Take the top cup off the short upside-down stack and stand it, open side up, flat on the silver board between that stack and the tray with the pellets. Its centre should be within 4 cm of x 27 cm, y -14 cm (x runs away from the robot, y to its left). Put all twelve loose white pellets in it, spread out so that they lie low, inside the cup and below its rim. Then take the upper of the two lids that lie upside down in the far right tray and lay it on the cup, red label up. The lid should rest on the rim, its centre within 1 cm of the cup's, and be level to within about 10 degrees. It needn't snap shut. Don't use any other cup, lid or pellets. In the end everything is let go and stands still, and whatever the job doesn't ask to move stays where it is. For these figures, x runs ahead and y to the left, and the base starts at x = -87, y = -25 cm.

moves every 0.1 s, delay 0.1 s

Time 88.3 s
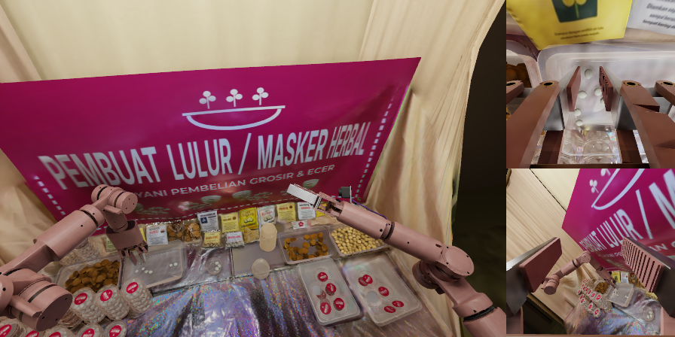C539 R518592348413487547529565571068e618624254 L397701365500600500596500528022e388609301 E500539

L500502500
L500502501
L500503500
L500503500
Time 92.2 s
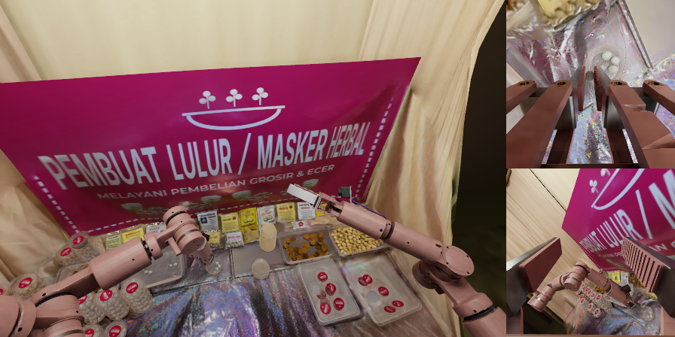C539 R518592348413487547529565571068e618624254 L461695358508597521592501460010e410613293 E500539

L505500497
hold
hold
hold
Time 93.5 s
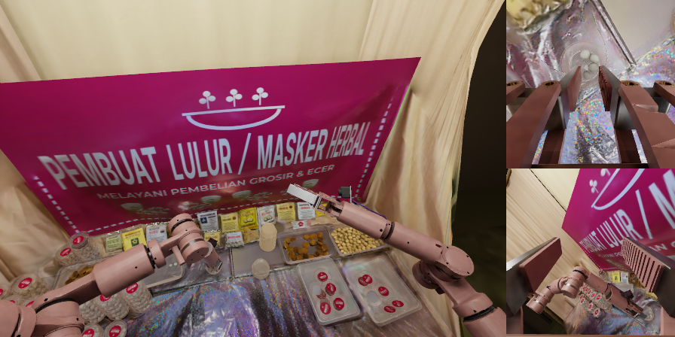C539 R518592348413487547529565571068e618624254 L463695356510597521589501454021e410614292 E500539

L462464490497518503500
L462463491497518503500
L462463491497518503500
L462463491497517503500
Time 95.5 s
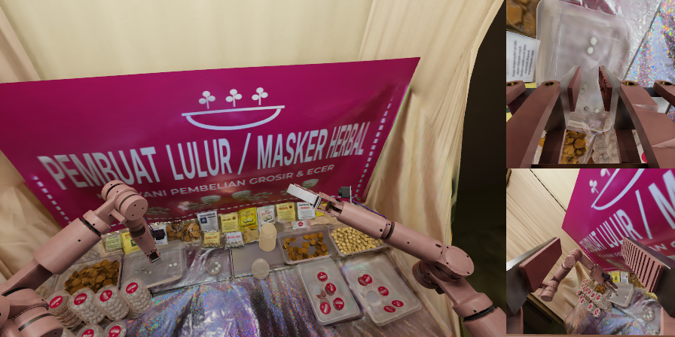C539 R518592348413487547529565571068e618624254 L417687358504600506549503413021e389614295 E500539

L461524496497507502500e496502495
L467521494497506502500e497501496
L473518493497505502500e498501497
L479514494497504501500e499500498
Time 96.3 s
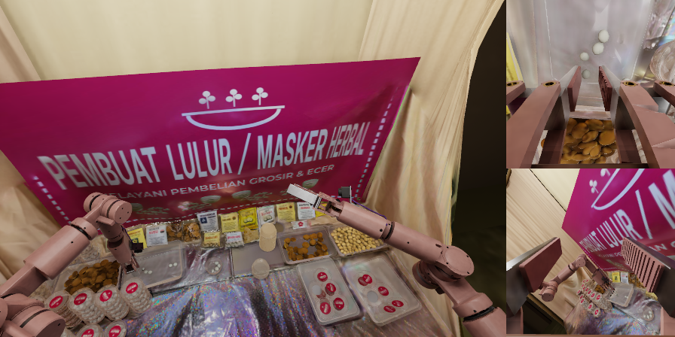C539 R518592348413487547529565571068e618624254 L397699356501600499536499407021e387615292 E500539

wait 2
L499500501
L498501501
L498502501
L498502501
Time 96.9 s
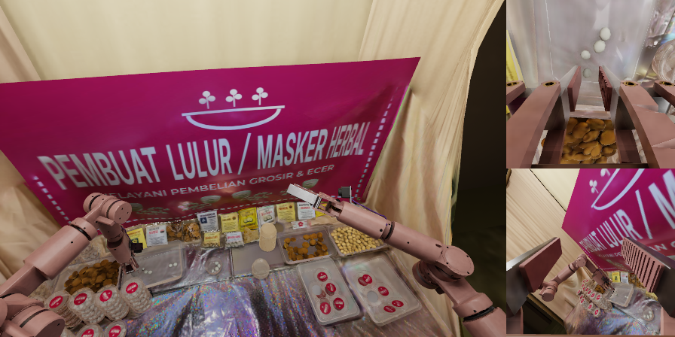C539 R518592348413487547529565571068e618624254 L396700356500600499536499407021e387615292 E500539

L498501501
L499501501
L499502501
L499503501
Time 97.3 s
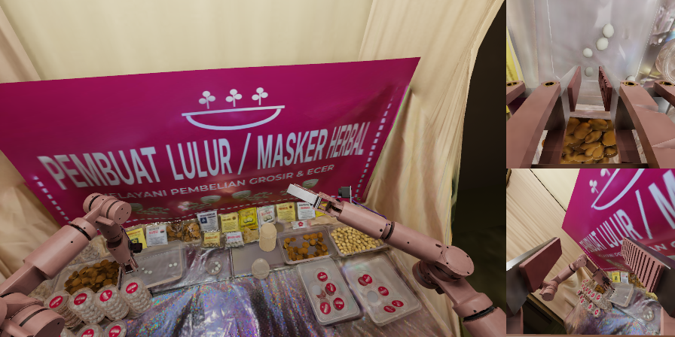C539 R518592348413487547529565571068e618624254 L396701356500600499536499407021e387615293 E500539

L500503500
L500502500
L499502500
L500503500
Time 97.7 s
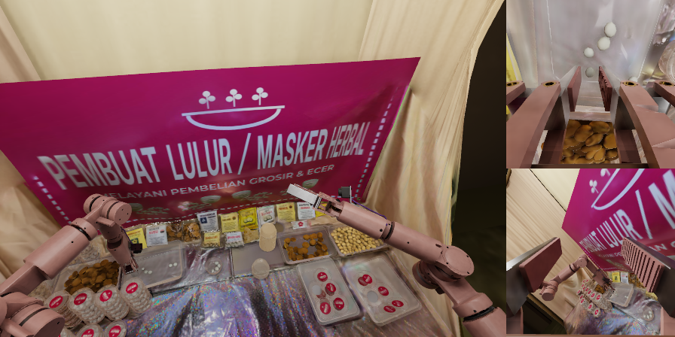C539 R518592348413487547529565571068e618624254 L395702356500600499536499407021e386615293 E500539

L500503500
L500503500
hold
hold
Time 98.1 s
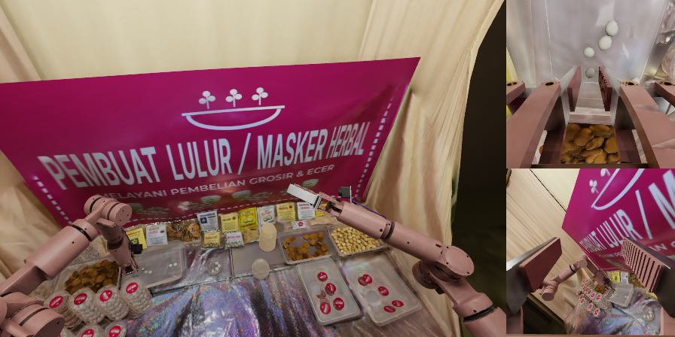C539 R518592348413487547529565571068e618624254 L395703356500600499537499407021e386615293 E500539

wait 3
L499500500500499500495
L500500501500499500495
L500500500500500500495
L500500500500500500491
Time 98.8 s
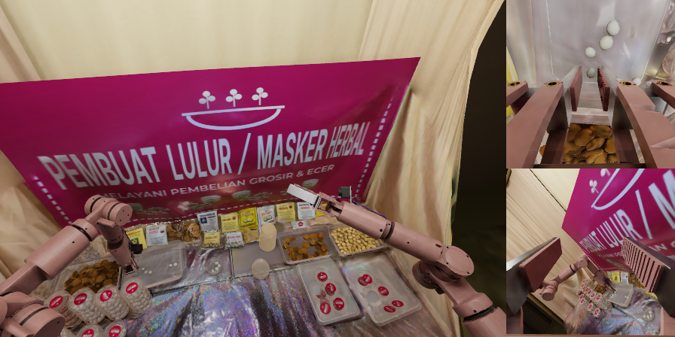C539 R518592348413487547529565571068e618624254 L395703356500600499537499407018e387615293 E500539

L500500500500500500491
L500500500500500500493
hold
hold
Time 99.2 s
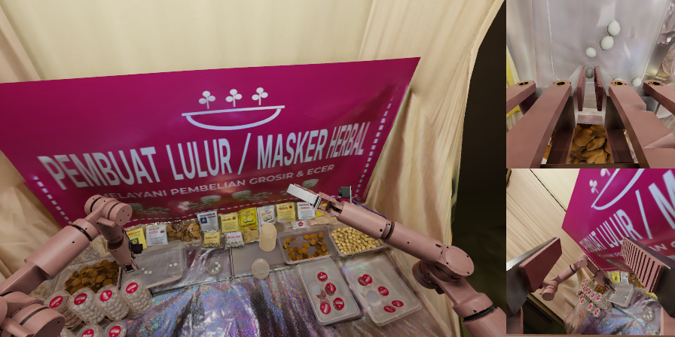C539 R518592348413487547529565571068e618624254 L395703357500600499537499407010e387615293 E500539

hold
L504479501
L508457502
L521455506
L532462508
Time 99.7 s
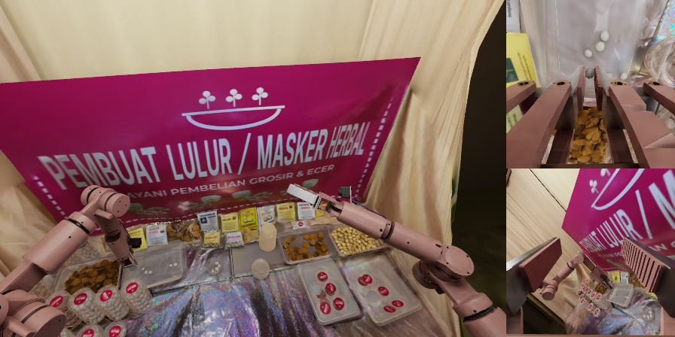C539 R518592348413487547529565571068e618624254 L398692356500600499537499407010e388614294 E500539

L537464508
L538463509
L522478506
L507493503
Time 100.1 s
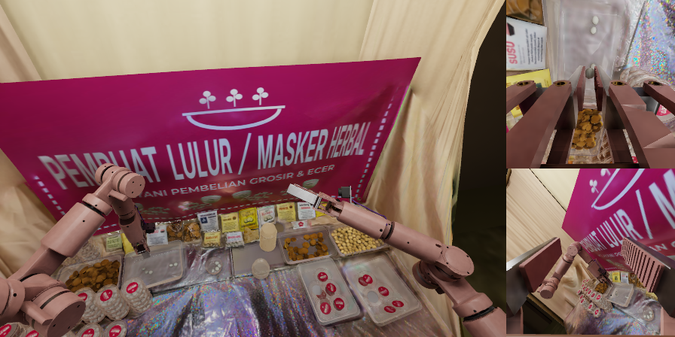C539 R518592348413487547529565571068e618624254 L412677359501600499537499407010e396610300 E500539

hold
hold
hold
L508507500501498500500e505503496
L530524501505496500500e517508487
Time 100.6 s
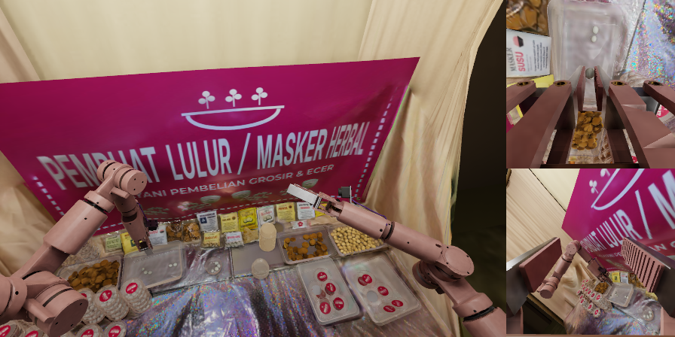C539 R518592348413487547529565571068e618624254 L414677360500600500537500407010e399610299 E500539

L558539500508494499500e530513477
L581543496510494496500e539512471
L592536493511496494500e540510469
L586524490510498492500e535506473
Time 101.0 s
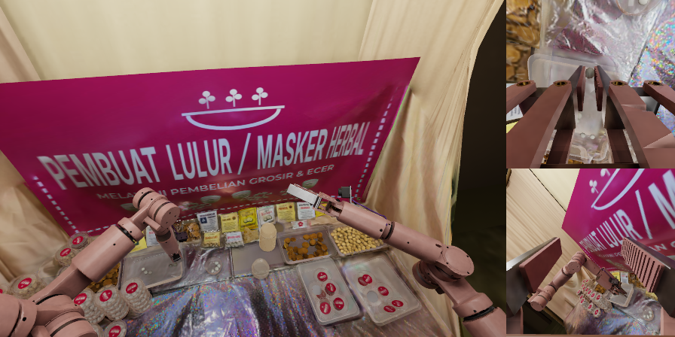C539 R518592348413487547529565571068e618624254 L440691361504599514546511412010e409614291 E500539

L559512491506499494500e522503481
L524504495502500497500e509501492
L504500499
hold
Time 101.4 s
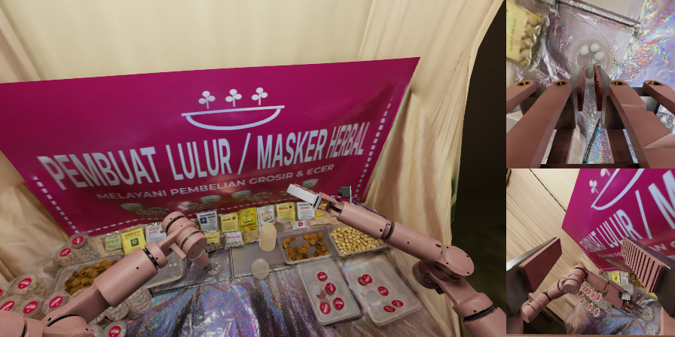C539 R518592348413487547529565571068e618624254 L460696358511597521548514413010e418615284 E500539

hold
hold
L500501500500500500513
L500500500500500500513
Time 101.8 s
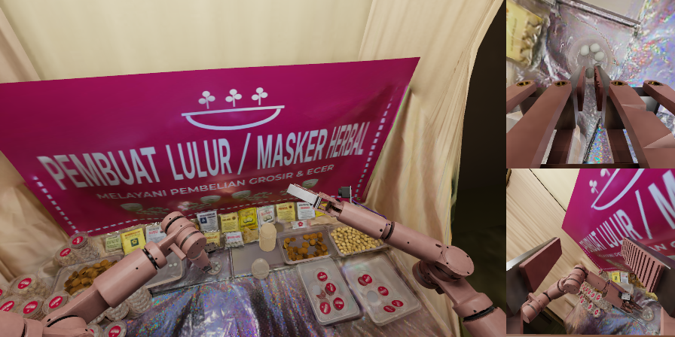C539 R518592348413487547529565571068e618624254 L460696358511597521548514413011e418616284 E500539

L500500500500500500510
hold
hold
hold
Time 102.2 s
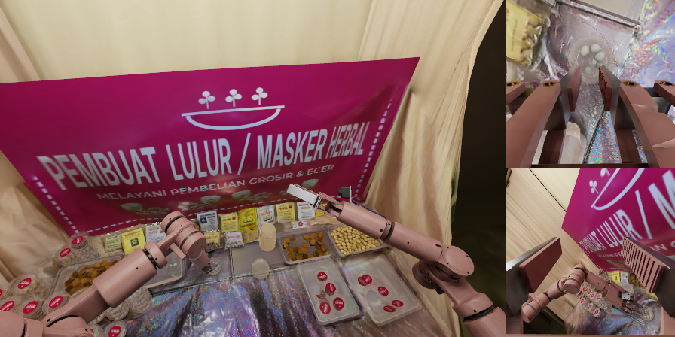C539 R518592348413487547529565571068e618624254 L460696358511597521548514413021e418616284 E500539

hold
L484486499497503501500
L469472497495506502500
L464466500495506502500
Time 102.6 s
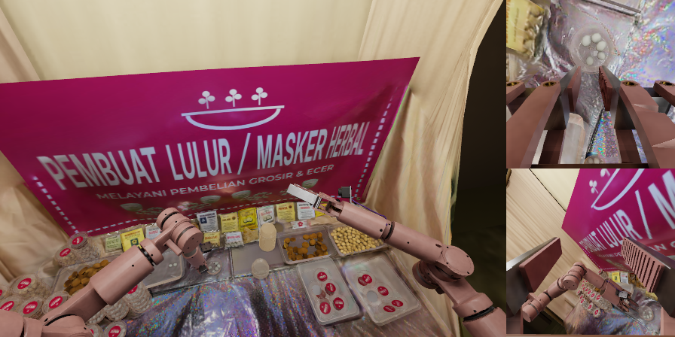C539 R518592348413487547529565571068e618624254 L455692357510598518545512411021e416616285 E500539

L464467499494506502500
L464466500495506502500e479494521
L464466500495507501500e478492521
L463467500494507502500
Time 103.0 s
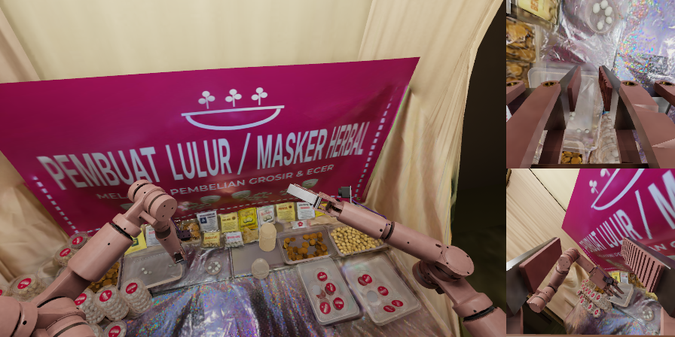C539 R518592348413487547529565571068e618624254 L439678355508599508535505407021e409614292 E500539

L463466501495506502500
L479480501498503501500
L495494502
hold
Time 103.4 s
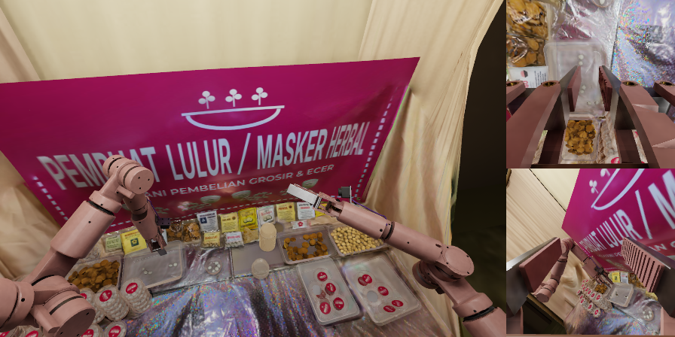C539 R518592348413487547529565571068e618624254 L428668356506600502529501404021e403610299 E500539

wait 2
L501503502e500499501
L502513506e501498502
L504524510499500501500e502497504
L504533511498500502500e504495506
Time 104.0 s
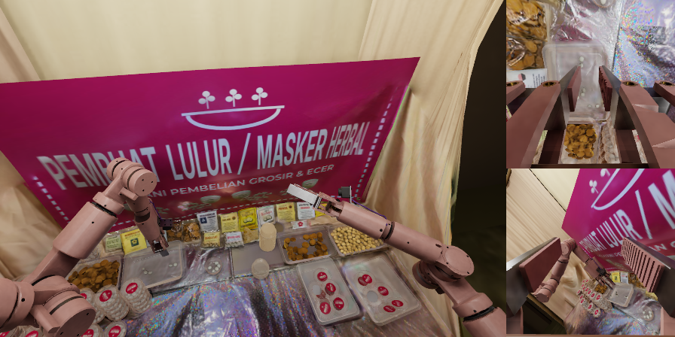C539 R518592348413487547529565571068e618624254 L429672357506600502529500404021e404610299 E500539

L503539511499500503500e504495506
L501542509e504495505
L499542506499500503500e504495505
L497538503498500503500e505494506
